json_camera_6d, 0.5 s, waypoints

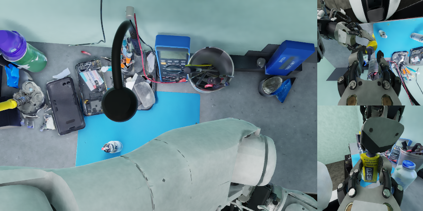R 126 148 714, -87 -49 -7, 48 -87 8, 44. L 123 137 667, 5 27 96, -99 -14 9, 36. Camera 890, -6 -11 -99
{"right": {"position": [0.126, 0.148, 0.714], "rotation": [0.095, -0.036, -0.995, 0.484, -0.871, 0.077], "gripper": 0.044}, "left": {"position": [0.123, 0.137, 0.667], "rotation": [-0.163, 0.953, -0.257, -0.985, -0.144, 0.092], "gripper": 0.036}}

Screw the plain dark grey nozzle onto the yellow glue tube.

{"right": {"position": [0.126, 0.148, 0.714], "rotation": [0.096, -0.036, -0.995, 0.485, -0.871, 0.078], "gripper": 0.000}, "left": {"position": [0.122, 0.140, 0.666], "rotation": [-0.287, 0.953, -0.092, -0.955, -0.277, 0.109], "gripper": 0.035}}
